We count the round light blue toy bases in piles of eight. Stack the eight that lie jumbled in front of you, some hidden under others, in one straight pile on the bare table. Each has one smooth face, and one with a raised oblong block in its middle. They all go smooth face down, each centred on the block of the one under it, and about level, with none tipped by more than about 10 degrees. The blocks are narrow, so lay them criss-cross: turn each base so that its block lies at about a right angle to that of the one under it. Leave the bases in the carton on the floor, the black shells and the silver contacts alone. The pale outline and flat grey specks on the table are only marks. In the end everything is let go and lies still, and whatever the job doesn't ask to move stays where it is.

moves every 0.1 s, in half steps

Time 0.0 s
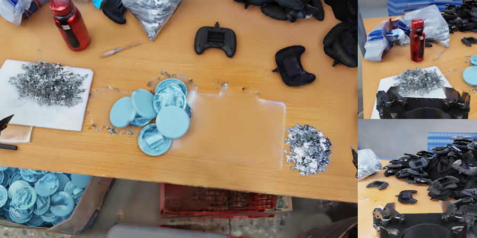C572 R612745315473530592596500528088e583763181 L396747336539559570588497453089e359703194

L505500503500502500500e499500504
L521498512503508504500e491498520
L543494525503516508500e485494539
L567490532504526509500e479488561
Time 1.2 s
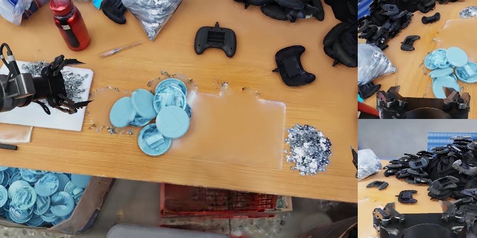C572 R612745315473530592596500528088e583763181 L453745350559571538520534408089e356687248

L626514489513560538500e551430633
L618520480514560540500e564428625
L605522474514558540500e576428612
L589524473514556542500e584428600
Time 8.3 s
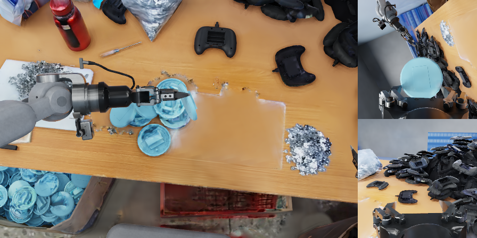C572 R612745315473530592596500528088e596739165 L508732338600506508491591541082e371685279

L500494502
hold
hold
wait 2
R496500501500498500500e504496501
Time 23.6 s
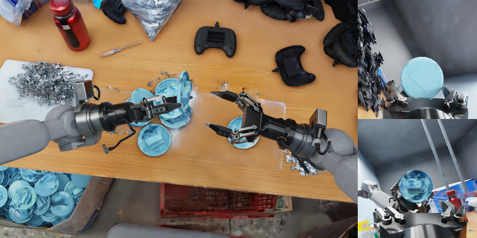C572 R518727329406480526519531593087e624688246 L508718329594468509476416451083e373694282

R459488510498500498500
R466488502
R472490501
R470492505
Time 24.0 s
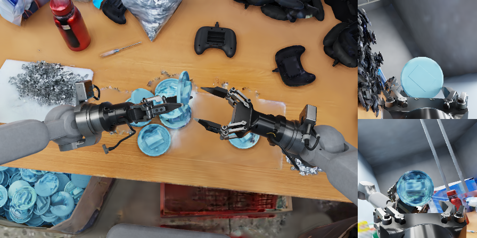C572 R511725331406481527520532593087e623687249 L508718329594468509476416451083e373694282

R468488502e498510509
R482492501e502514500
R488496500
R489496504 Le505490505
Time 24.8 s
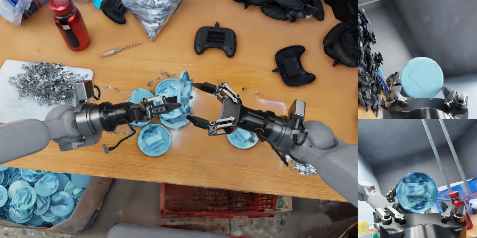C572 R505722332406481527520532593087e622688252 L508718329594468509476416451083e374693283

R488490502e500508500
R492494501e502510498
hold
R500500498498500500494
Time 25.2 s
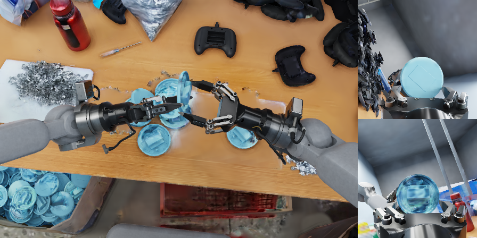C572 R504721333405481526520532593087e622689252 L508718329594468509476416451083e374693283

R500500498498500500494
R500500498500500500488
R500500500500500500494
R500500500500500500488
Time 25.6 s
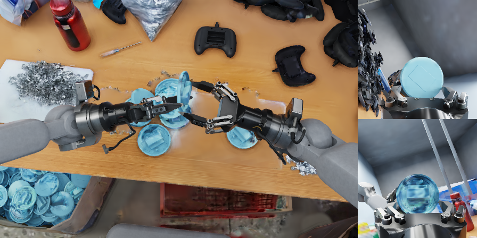C572 R504721333406481527520532593085e622689252 L508718329594468509476416451083e374693283

R500500500500500500494
R500500500500500500494
R500500500500500500494
R500500500500500500504
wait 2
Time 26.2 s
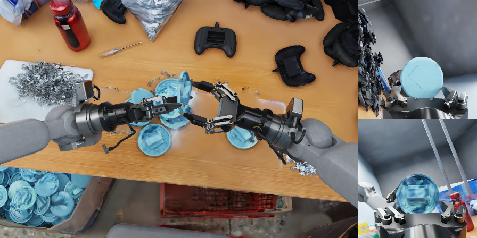C572 R504721333406481527520532593085e622689252 L508718329594468509476416451083e374693283

L500500500500500500514
L500500500500500500505
hold
hold
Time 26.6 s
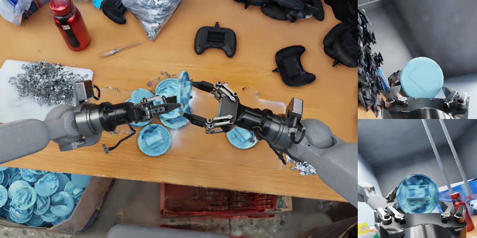C572 R504721333406481527520532593085e622689251 L508718329594468509476416451087e373693283

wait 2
L490510488
L480518477
R514504497497500496500 L477526476504502501500
R528510495496502491500 L481524475511504502500
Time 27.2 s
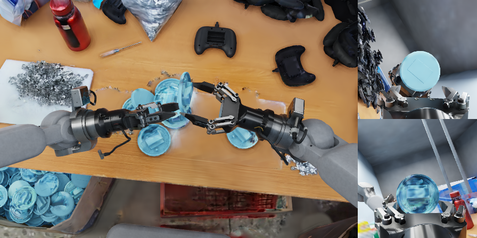C572 R506722332405483527521533592085e623688249 L505721325595468506476418449087e372693281

R537522493495506483500 L486522480517506505500
R539534491492506477500 L490522481520508507500
R543540488491508473500 L500518488525512505500
R545544488490508469500 L508516488530514507500
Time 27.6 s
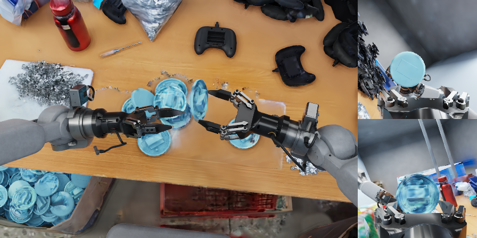C572 R513729331405500532530533589085e626686239 L503725321596471496475424440087e373693282

R544546486488508468500 L511516494532514508500
R545546488488510468500 L509512494534516508500
R546546485488510468500 L509514494534516508500
R544546486488508468500 L508514497534516506500
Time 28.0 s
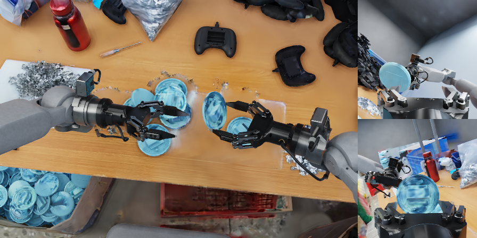C572 R525741328412530537546532583085e629686225 L505729318595481477470441425087e379691288

R544546486490508467500 L508518497534516506500
R544548486490510467500 L508520499534516508500
R544548486488510468500 L506518499534516508500
R542546486488508468500 L504518501534516506500
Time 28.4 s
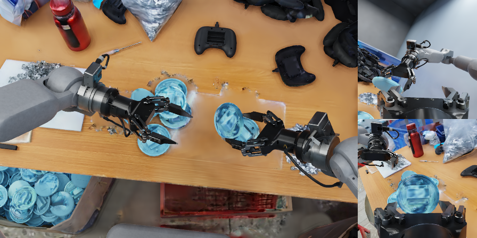C572 R534751325424552539558527577085e629688218 L507733316593492463464457417087e384689293

R543546488490508465500 L502520502532516506500
R543546488490508465500 L503520504532518508500
R542544486490508467500 L501518506532518508500e521494516
R544546486490508467500 L501516506534518506500e519496513
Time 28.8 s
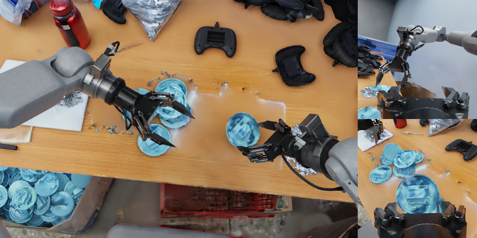C572 R545764322446575538570516570085e629686217 L507739316586510450453477415087e390686297

R542546486488508468500 L499516508532516506500
R542548486488508466500 L498518511532518508500
R544550484488508466500 L497514515532518508500
R550550483487508464500 L497514517532518508500
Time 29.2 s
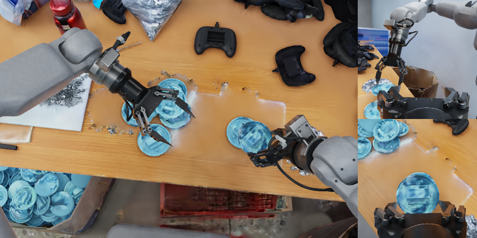C572 R554774320469589533577503564085e627675225 L506744317578528443443494418087e395683300

R528530489492504479500e476430545 L495516517532518508500
R507508495497500494500 L495516519532518508500
L496516521530520509500
Re486464513 L494516523530520509500
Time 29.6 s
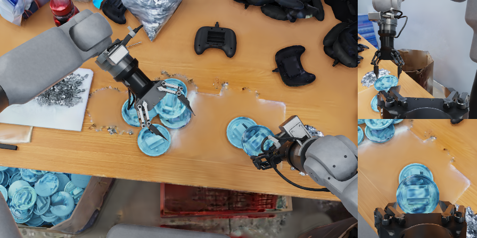C572 R556776319474591531577500563085e624667230 L504748321567546441431507428087e401678303

Re481452516 L493516528532518508500
R506502499 L491516528532518510500
L491516530530518511500
Re475450519 L492516532530518511500
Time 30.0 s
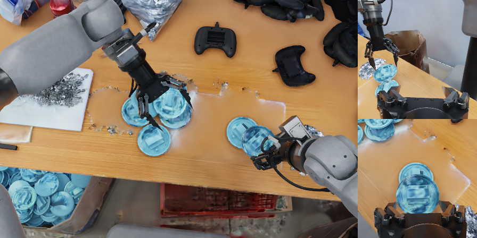C572 R556777319474591531577501563085e622663232 L502752327555563445421517441087e407673304

Re466436525 L490518536531518513500
R508500499 L490518536529518513500
L491518540529518513500
Re466446523 L490518543531518513500
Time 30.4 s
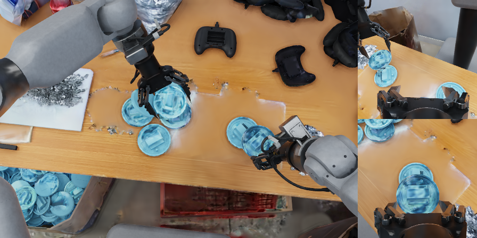C572 R556777319474591531577501563085e619657234 L499757335541579455412521457087e414668305

Re458436528 L490516545531518513500
R506500499 L488516543529518513500e521490502
L488518545529518515500e521494504
Re471462518 L494516546529516513500
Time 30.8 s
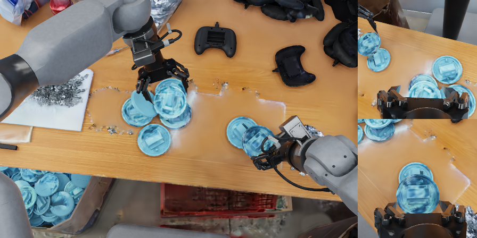C572 R556777319474591531577500563085e615651237 L496761345526592470405519474087e418665306

Re465456521 L496514543527516513500
L495512538521514512500
L495512529516510511500
L497506517509504504500e498510502
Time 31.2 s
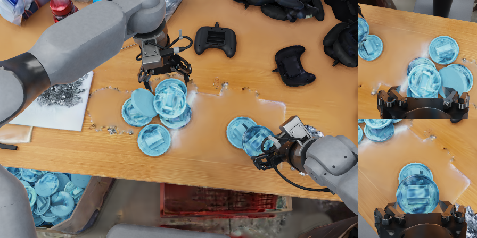C572 R557777319474591531577500563085e612647239 L495763353516597482402514485087e423663306

Re478474514 L496504513507504503500e492512503
Re478476514 L497508515509506504500
L498508513509506504500
L502506510507504505500
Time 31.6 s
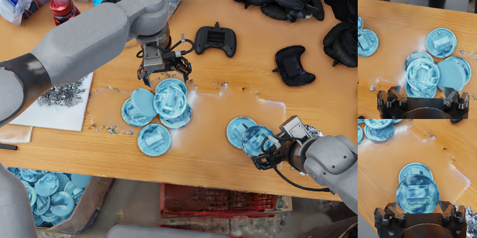C572 R557777319474591531577500563085e610644240 L494764355513598486401512489087e423664307

L498504513507504505500
L498504513509504504500e496510503
L496504513507504505500e494512503
L503504504
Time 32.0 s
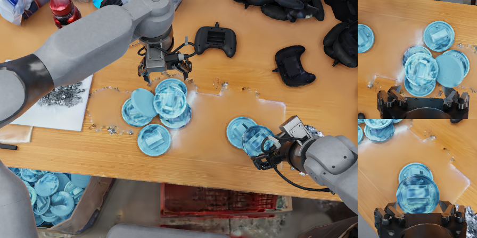C572 R557777319474591531577500563085e609644240 L494765358509599492401509492087e423665307

Re491490506
Re491490506
hold
hold
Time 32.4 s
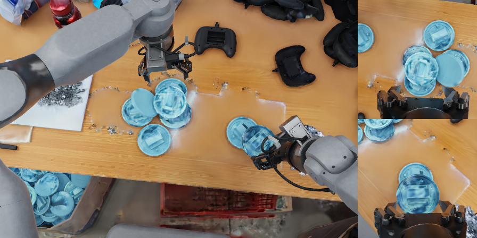C572 R557777319474591531577500563085e609643241 L494765358509599492401509492087e424666307

hold
R483504519 L497522496501488496500
R468510536 L496544491501476494500
R465510541502500498500 L490552481499476494500
R468512536 L492550481499478496500
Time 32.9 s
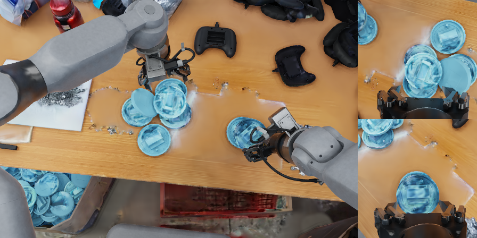C572 R551779325475592531578500563085e605644249 L494773357514599495403513477087e419668307

R476514525 L495538485500486498500
R487514519 L497530484498492498500
R494516509 L501520486
R497514507 L501518486
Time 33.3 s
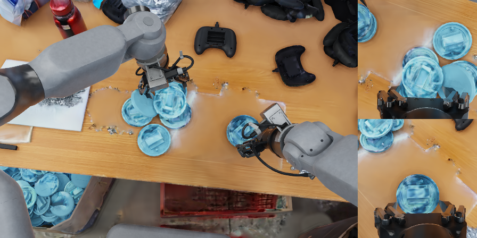C572 R548782327475592531578500563085e604645255 L494778354516599495405514472087e417670307

R498508502 L501510492
R499502504 L497506496
R499500504502498500514 L496502501500500500494
L496502501500500500494
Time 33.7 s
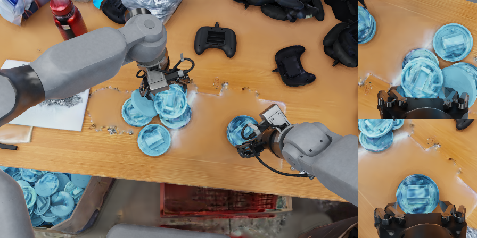C572 R548782327475592532577499563086e604646256 L494779353516599495405514472085e417670307

L496502499500500500488
L496502499500500500488
L498502500500500500488
L498502500500500500494
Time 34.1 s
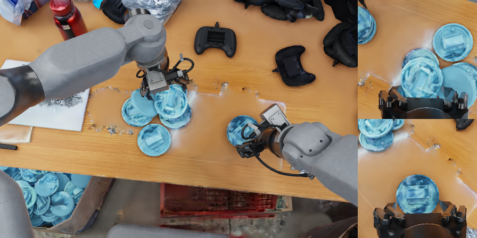C572 R548782328475591532577499563087e604646255 L494779353516599495405514472083e417670307

L498502500500500500494
R508492490 L500482498500498500494
R517482481 L502462498500498502504
R532476476 L518452497498492500500
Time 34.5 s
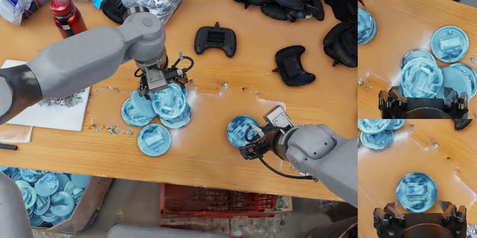C572 R551780325475591532577499564087e605645251 L494775353515599494405512470083e417669306

R544472476502502502500 L535456493497486496500
R555468480 L545466488497482496500
R559470479502500502500 L546474483496478499500
R541480488 L536482487496488499500
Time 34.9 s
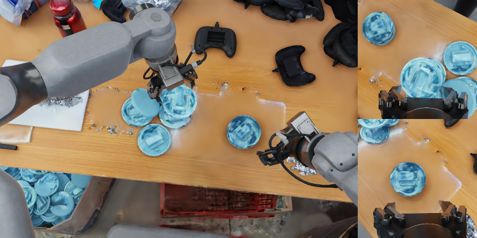C572 R561774321474591533577499564087e609643238 L501770350516598493411512457083e420666306

R545482492503502504500 L536490487496486499500
R558478493 L544496486496476499500
R564480496503502504500 L545498479496480499500
R562478497505502503500 L545500479493480497500
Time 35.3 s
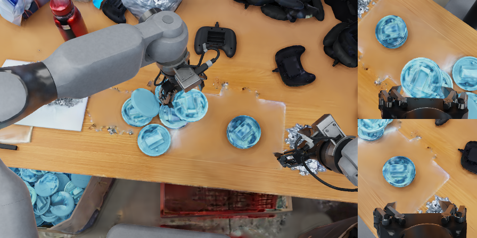C572 R572770320472589535577500564087e611642229 L508770347517598492418510443083e424666307

R568480496505502503500 L547500479493476497500e516516509
R567480498 L547500481493478497500
R540490499 L556500473491474498500
R514496501 L562500474491466498500
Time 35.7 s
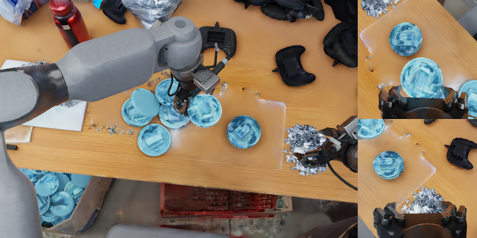C572 R582767319471589536577499564087e612642223 L517771343520598491433507426083e428669309

L543498482496482499500
L536498485496486499500
L540498485495478497500e512520508
L543500480495480497500e514522508
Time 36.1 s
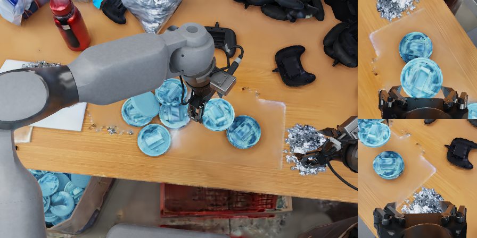C572 R582767319471589536577499564087e612642223 L524772340521597491445504417083e431671310

L530498484495490497500
L526496489498492498500
L525496491498488498500
L526496489498490498500
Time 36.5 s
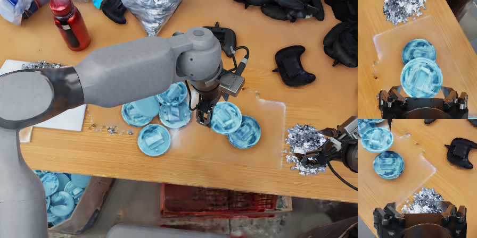C572 R582767319471588536577499564087e612642223 L528772337522597491452503412083e433673311

L523498490498492498500
L523496492498492498500
L521496492498492498500
L521496492498494498500e514488497
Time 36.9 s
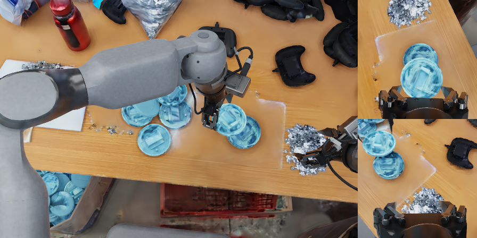C572 R582767319471588536577499564087e612642223 L531772336523597490457501410083e434674311

L519496492498494498500e516484497
L508496501
L505496503
L504496501
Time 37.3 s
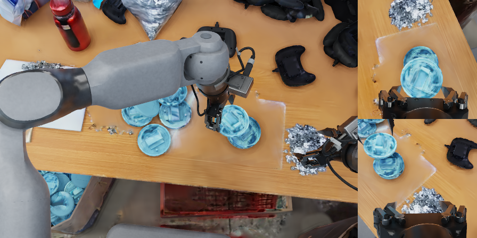C572 R582767319471588536577499564087e612642223 L532772335523597490459500409083e436672311

L506496501
L506496499
L506496499
L504496499
L504496499
L502496500
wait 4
L519506492500504498500
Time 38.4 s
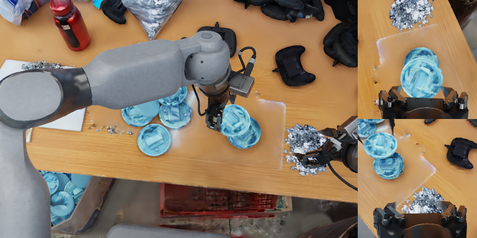C572 R582767319471588536577499564087e612642223 L534772335524597490459501409083e437672311

L538512483502506498500
L539516481502506498500
L532516484
L519516492502502498500
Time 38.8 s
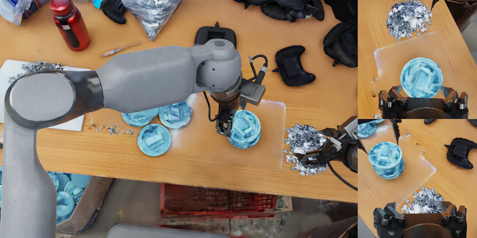C572 R582767319471588536577499564087e612642223 L540774332525596490456502410083e441674311

L511516496e514496499
L504518497e512492498
L496518503
L496510503
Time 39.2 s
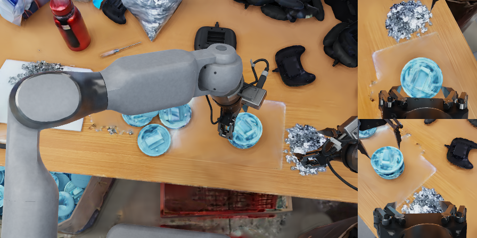C572 R582767319471588536577499564087e612642223 L541777332526596491455503411083e443674311

L498506500
L498504500500500500514
L498504500498500500505
hold
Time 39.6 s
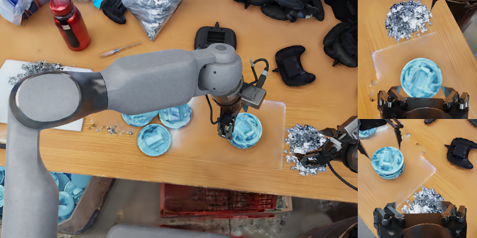C572 R582767319471588536577499564087e612642223 L541777332526596490455503411086e443674311

L498504500
hold
hold
L489492504
L477484510
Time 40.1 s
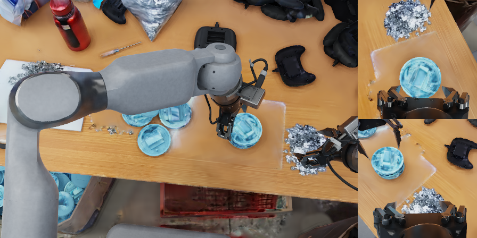C572 R582767319471588536577499564087e612642223 L540777332526596489455502411087e442673311

L459474522500496502500
L446472526498492502500
L436474526496488503500
L431478525497486505500
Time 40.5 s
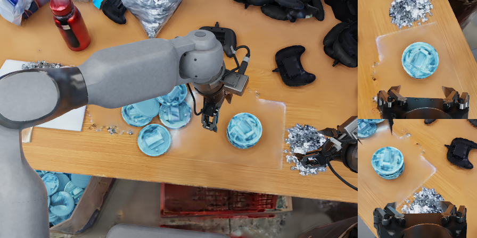C572 R582767319471588536577499564087e612642223 L529772336524596489461499408087e434670310

L452486517497490505500e475472488
L452488515496488503500e477470488
L435488520495484505500
L431488523495482505500
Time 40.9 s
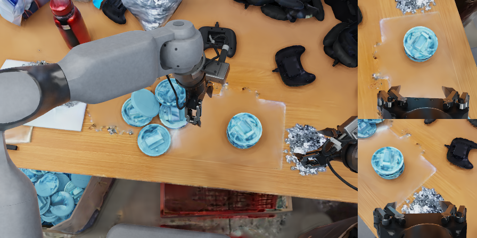C572 R582767319471588536577499564087e612642223 L519770339523597488469495405087e429665308

L437490522495482505500
L432492519495482505500e473472485
L431492521495482505500e478468482
L427490524495482507500
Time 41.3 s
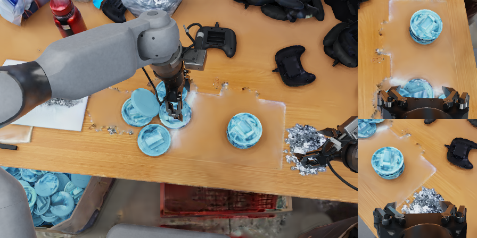C572 R582767319471588536577499564087e612642223 L505768342521597486483489402087e422661305

L429490521493482505500
L431492523495482505500
L431492523495480505500e489470482
L431490521493480505500e496464480
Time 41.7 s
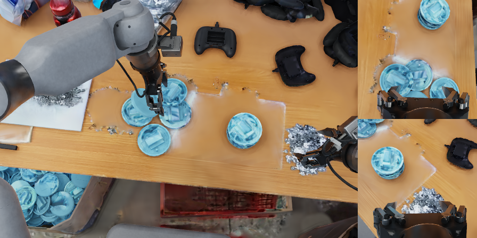C572 R582767319471588536577499564087e612642223 L491767346519597483496483401087e418658302

L429490525495484507500
L458494516498490502500
L466494514498490502500
L467494510496490503500e512474490
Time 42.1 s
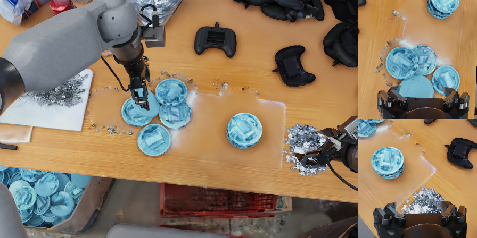C572 R582767319471588536577499564087e612642223 L482766348519597481505480402087e416655301

L468494512498490502500e518468489
L466494514501494504500
L475496509498494502500
L481496508
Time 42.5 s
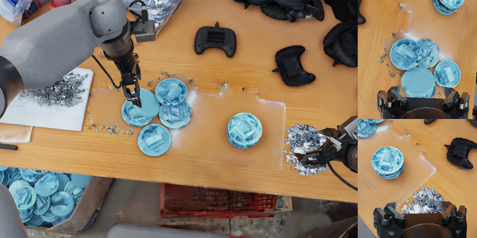C572 R582767319471588536577499564087e612642223 L477765350518597481509479403087e418652299

L483496507500496500500e515482495
L483496507500496500500e519480492
L479496508501496504500
L485496507498496502500
